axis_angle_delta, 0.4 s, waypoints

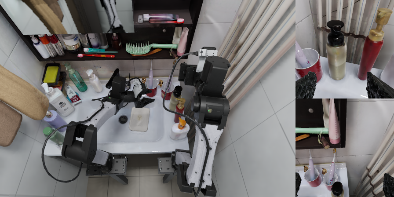R 265 -222 483, 93 -8 -37, -9 -100 0, 94. L 308 -54 217, 20 -94 -28, -98 -22 3, 56. Camera -160 -32 946, 53 -1 -85, -2 -100 -1

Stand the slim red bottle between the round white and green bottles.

right position: 0.0 0.0 0.0; rotation: 0.02 -0.94 0.35 0.1
left position: -4.2 -12.4 -1.2; rotation: 0.10 -0.11 -0.99 22.4; gripper: 5.7
